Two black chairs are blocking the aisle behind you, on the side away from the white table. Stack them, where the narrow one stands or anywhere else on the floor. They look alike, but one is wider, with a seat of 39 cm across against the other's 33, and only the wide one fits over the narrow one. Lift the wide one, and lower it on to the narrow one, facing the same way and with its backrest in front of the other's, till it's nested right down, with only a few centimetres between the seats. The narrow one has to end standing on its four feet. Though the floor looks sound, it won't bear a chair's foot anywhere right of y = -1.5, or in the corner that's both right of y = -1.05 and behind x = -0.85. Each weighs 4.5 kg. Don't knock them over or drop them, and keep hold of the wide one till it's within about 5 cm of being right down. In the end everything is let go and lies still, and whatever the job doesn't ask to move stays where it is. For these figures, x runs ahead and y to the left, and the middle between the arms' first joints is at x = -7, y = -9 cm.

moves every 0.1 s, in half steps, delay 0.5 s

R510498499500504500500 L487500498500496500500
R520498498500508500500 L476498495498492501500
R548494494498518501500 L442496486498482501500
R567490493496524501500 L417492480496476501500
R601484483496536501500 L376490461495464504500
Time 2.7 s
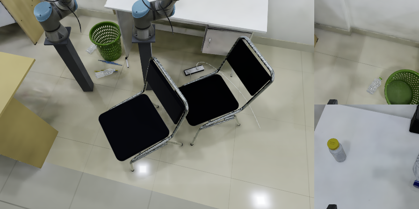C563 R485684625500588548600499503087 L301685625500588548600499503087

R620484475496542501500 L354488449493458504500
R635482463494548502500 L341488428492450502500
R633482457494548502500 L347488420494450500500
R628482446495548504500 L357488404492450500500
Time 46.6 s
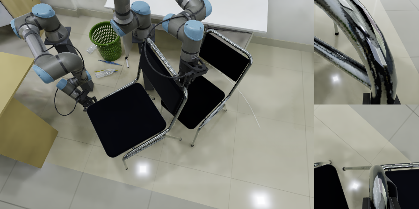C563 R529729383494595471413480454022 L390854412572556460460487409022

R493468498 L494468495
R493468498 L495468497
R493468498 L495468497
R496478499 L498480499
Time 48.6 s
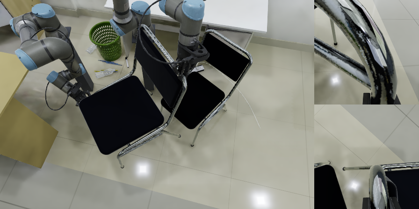C563 R526704382494595471413480454022 L386829410572557460460487409022

R498468499 L500466500
R498470501 L500468500
R500472500 L500470500
R499472498 L500470500
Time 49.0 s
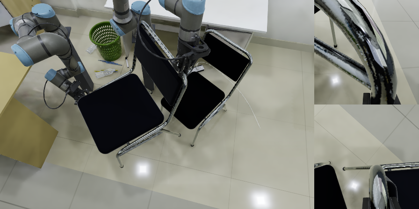C563 R525699382494595471413480454022 L386824410572557460460487409022

R499484498 L500480500
R499484498 L500480500
R500480500 L500478500
R500472500 L500468500
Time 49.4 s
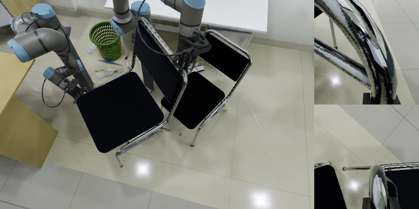C563 R525693382494595471413480454022 L386818410572557460460487409022

R500472500 L501468502
R501472498 L501468502
R501472498 L502468499
R501484498 L502480499
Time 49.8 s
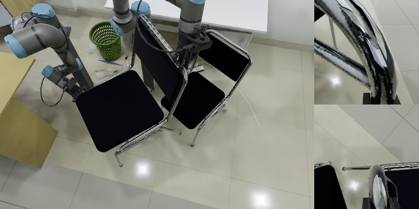C563 R525689382494595471413480454022 L386814410572557460460487409022

R500496500 L500492500
R500506500
R500506500
R500504500
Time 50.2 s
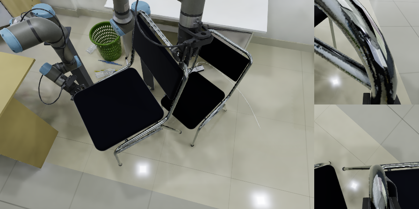C563 R525682382494595471413480454022 L386807410572556460460487409022

R500504500
R500504500
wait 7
R500500500 L502498499
R500498500 L502494499
R500490500 L502488499
R500486500 L502484501
R502478499 L502476501
R502474501 L502472501
R502468501498500501490 L504468501498500501490
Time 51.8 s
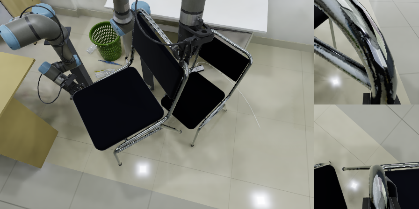C563 R525680382494595471413480454022 L386805410572557460460487409022

R502468501 L504468501
R502468499 L504468501
R502466499 L502468501
R502480499 L502480501
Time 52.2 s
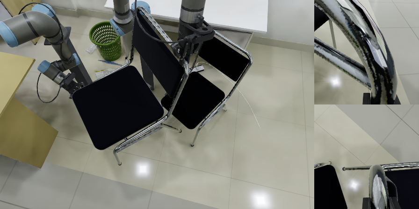C563 R525677382494595471413480454022 L386802410572557460460487409022

R507482502 L507480502
R510480505 L511480503
R515472508 L516472504
R515472508 L513474502500498500490
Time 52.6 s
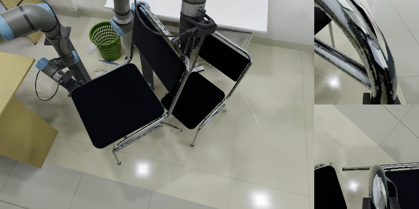C563 R526671383494595470413480454022 L386796410572556459460486409022

R515474508 L513474502
R514472506 L514474504
R520478511500498500490 L519480507
R523486514 L523488506501498502490
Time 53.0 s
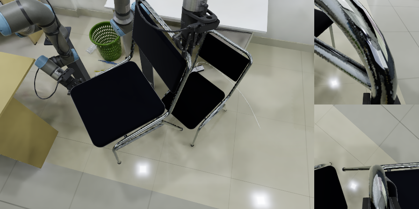C563 R527667383494595470413480454022 L387792411572556459460486409022

R528492517500496500490 L526492505
R527490515 L526492505
R527488515 L528490504500498500490
R527490515500498500490 L526492505
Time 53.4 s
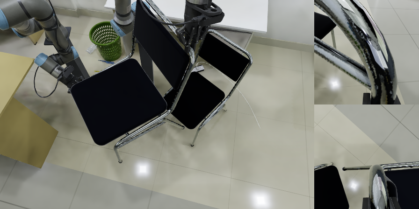C563 R529662385494595470413480454022 L390787411572556460461486409022

R517494510 L518496503
R517498510 L518500503500498500490
R522500512 L521502502
R530500518500498500490 L529502506
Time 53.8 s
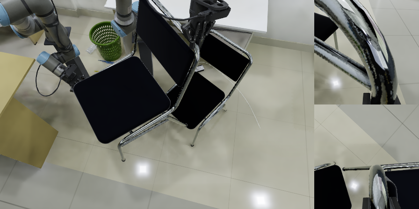C563 R534660387494595470414480453022 L394785412572557461462485409022

R528500519 L529504506502498499490
R528500517500496500490 L529504506
R528500517 L528502504500496500490
R518500511 L520504505
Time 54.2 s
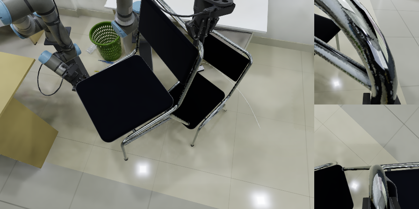C563 R538659390495595470415480452022 L398784413573556461463485408022

R516500512 L520506503
R518500513500498500490 L524508503
R526500519 L531508506502498499490
R528500519 L531508506
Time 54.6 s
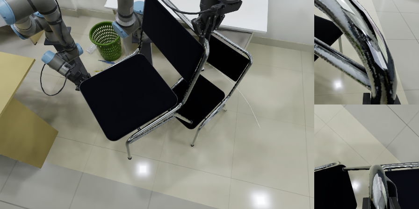C563 R543659393495595470415480451022 L402783414574556462464486408022

R526500519499498498490 L531508506502496499490
R528500517 L531510508
R518500511 L520508503
R518500513500498500490 L523508506
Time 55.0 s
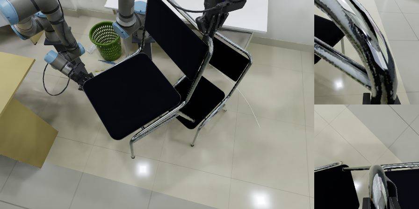C563 R547659395495595470416480450022 L407784415574556463465485407022

R520502513 L524510503500498500490
R530502518500496500490 L533510505
R530504516 L533512505502496499490
R530504516501496498490 L533512505
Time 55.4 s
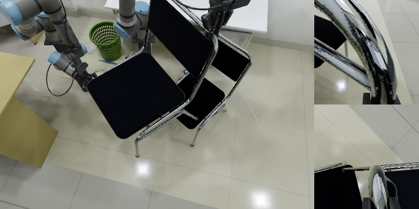C563 R552659398497595470417481448022 L412785416575556465467486407022

R529504514 L533512505502496499490
R520504511 L522510504
R520504511 L522510504
R522502510500498500490 L526512505502498499490
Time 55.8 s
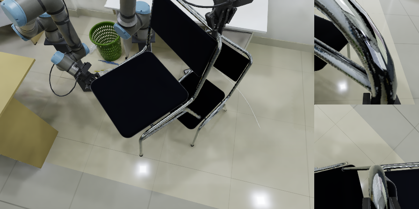C563 R556660401497595470417481447022 L416785417576556466468486406022

R529502514 L535512506
R529502514502496499490 L533512505
R527504515 L531514506502498499490
R527504515501496498490 L532514503
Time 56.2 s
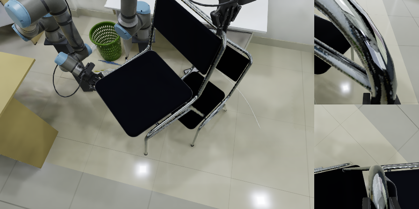C563 R561660404499595470418482446022 L421787418577556468470487406022

R520504511 L524512503
R520502511 L524512505502498499490
R518500513502498499490 L524510503
R525500516 L533512505502496499490
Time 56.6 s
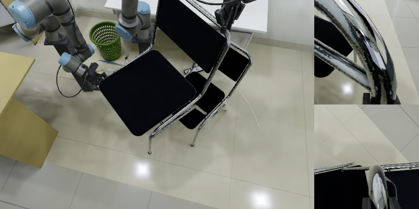C563 R565660406499596471419482445022 L426788419577555469471488405022

R527504513502496499490 L531512506
R527504513 L530514504502496499490
R524504512 L529512506
R522502510501498498490 L526512503
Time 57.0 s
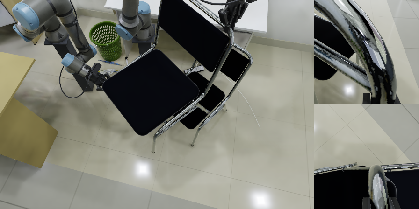C563 R569661408501596471419483443022 L431789420578555470472489405022

R519502509 L522510504
R517502510 L520510503500498500490
R517504510 L518508503
R515502508500498500490 L518508503
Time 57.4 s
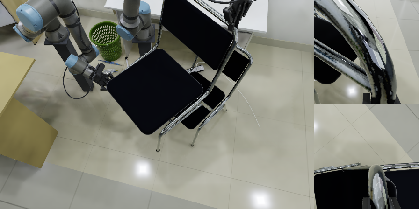C563 R573661411501596472420484442022 L436791420579554472474489404022

R514502504 L516508504
R512500505 L515508502502498499490
R512502505 L513508500
R510502505 L513508502
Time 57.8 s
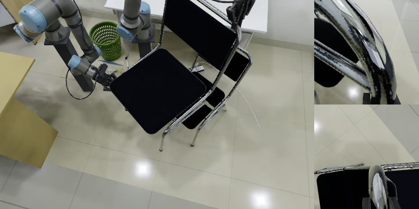C563 R577662413503596472421485441022 L440792421580554473474490404022

R509502504 L511508501
R509500504 L509508502
R509500502500498500490 L509506502
R507502502 L507508502
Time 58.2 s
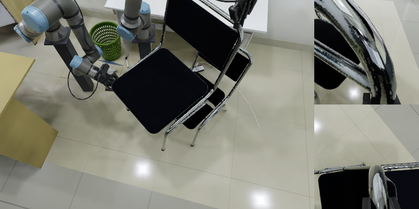C563 R579662414503596473421485440022 L442792422580554474475490404022

R507500502 L506508500
R507502504 L506506500
R507500504 L506506500
R507502502 L506508500
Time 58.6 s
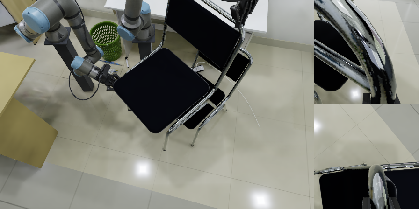C563 R580662415503596473421485440022 L444793422580554474476490403022

R507502502 L506508500501498502490
R505500503 L506508500
R507500502 L507506502
R507500502501498498490 L506506500
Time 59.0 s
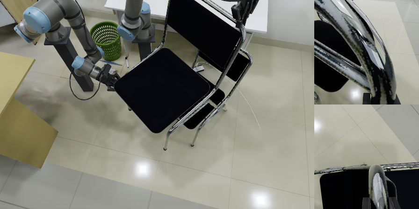C563 R581662415503596473422485439022 L445793422581554474476490403022

R507500502 L506506500
R507500504 L506506500
L504506501
L504506501
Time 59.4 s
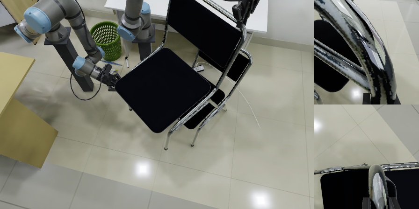C563 R582663415503596473422485439022 L446793422581554475477490403022

L502506499
L502504499
L502504499
L502504499
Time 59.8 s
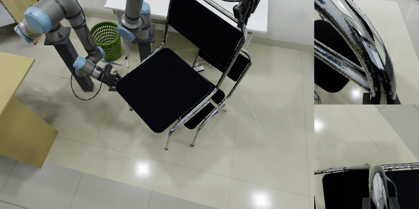C563 R583663416504596473422486439022 L447793422581554475477490403022

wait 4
R505500503 L504502501
R509500504 L509504502502498499490
R519500509 L520504503
R526502511500498500490 L526504505
R532504516 L531504506500498500490
R532504516 L531506506
R500500500 L500500500
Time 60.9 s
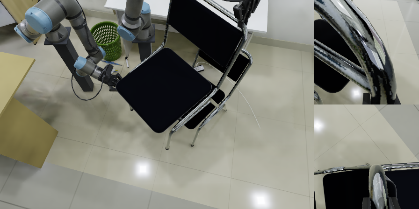C563 R584663416504596473422486439022 L448794423580554475477490403022

R500500500 L500500500
R478502488 L480502495
R485498490 L495500497
R475498486 L482496497
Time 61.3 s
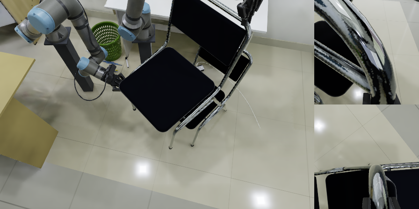C563 R587663418505596473423486438022 L452795423581554477478491403022

R475498486 L480492495
R473500487 L474492497
R475496486 L482490497
R475498486 L493490498
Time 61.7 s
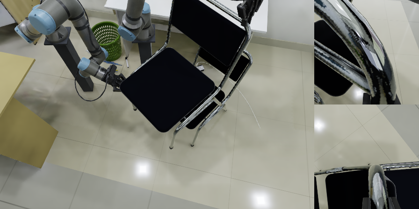C563 R587663418504596473423486438022 L452796423581554477479491403022

R475498486 L500492500
R471500486 L493490498
R471500486 L484484496
R471498488 L478478496
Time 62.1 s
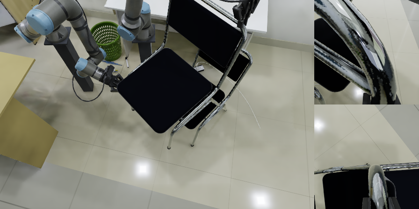C563 R582663416504596473423486438022 L449796423581555477478491403022

R479502492 L478482496
R488504495 L487482498
R496504499 L495484497
L502488499
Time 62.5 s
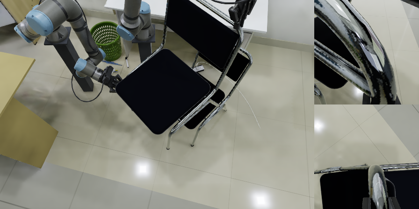C563 R578662413505596473423487438021 L447797422580555477478492403022

L504488499
L504488499
L504488499
L504488499
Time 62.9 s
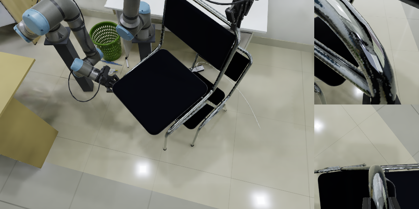C563 R576662412505596473423487438021 L443796422580555477479492403022

L504488499
L504488499
L504488499
L504488499
L506486498
R501502502 L508486500
R503502503 L511486501
R509502510 L516486506
R512504513 L521488508
R518504518 L526488511
R520504519 L529490512
R520506519500498500490 L529490512
R522506517 L530492510499498498490
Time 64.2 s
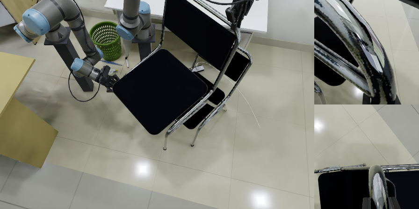C563 R576662412505596473423487438021 L443796422580555477478491403022

R523506516 L531492506
R500500500 L500500500500500500490
R500500500 L500500500
R481506491 L474500495
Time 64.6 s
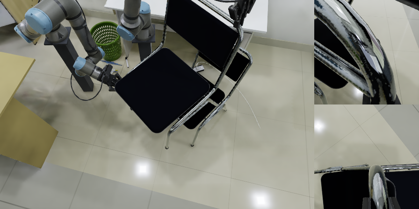C563 R580662415505596473423487438021 L447796424580555477478491403022

R488502493 L489496497
R477496486 L482494495
R478496483 L480492495
R477498486 L473492493
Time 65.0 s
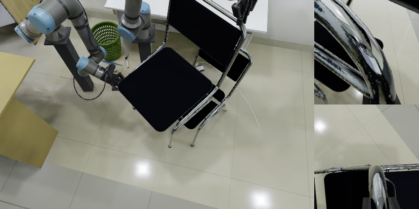C563 R582663417505596473423487437021 L449796425580556478479492403022

R477498486 L482492497
R477496486 L493492498
R477496486 L500492500
R477498484 L493490498
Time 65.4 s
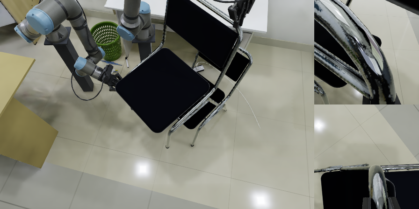C563 R578663415505596473423487437021 L446797425580556478478492403022

R483502490 L482488497
R483502490 L475482493
R483500490 L471478492
R486498489 L486488494
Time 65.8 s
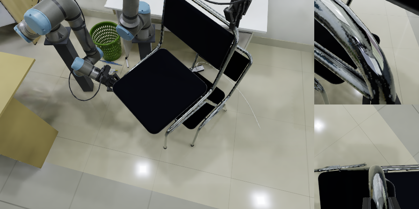C563 R574663413506596473423487437021 L443797424580556477478492403023

R494498495 L493490498
L500490500
L502492499
L502492499
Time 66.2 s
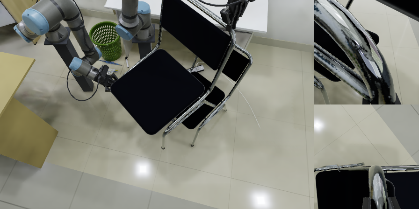C563 R571663411505596473423487437021 L440797424580556478478492403023

L502492499
L502492499
L502492499
L502492499
L500494500
L500494500
L500494500
L502496499
L502496499
R502502501 L504496499
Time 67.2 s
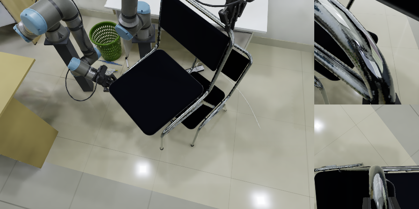C563 R570662410506596473423487437021 L438796423580556478478492403023

R503502503 L504496501
R505502503 L507496502
R505502503 L509496502
R507502504 L511496503
R510502505 L513496502
R511502509 L514498506
R513504509 L516498504
R514504511 L517500508499498498490
R514504511501498502490 L518500505
